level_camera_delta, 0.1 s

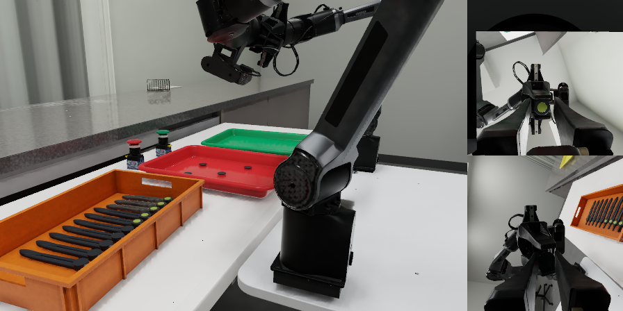R 48 -30 803, -52 12 -85, -26 92 29, 20. L 40 -28 783, 28 16 95, -88 -36 32, 31. Camera 293, 0 27 96, 100 0 0

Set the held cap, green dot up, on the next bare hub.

R499500500500500500495 L500500500500500500483
